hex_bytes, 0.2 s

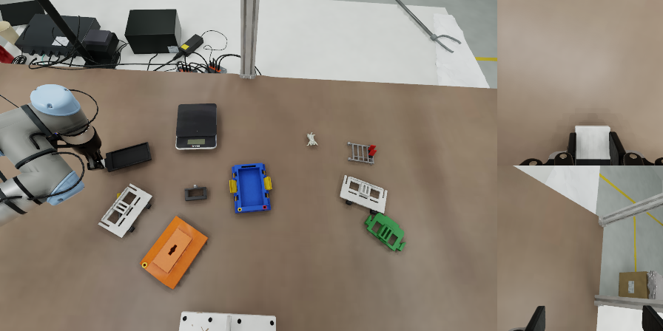R 869 439 401, 60 70 39, 74 -67 7, 88. L -497 696 305, -24 97 -9, -35 0 94, 34. Camera 725, 3 92 40, 100 -3 0

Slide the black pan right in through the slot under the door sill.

80080080080080080000081A803793800800800FFC
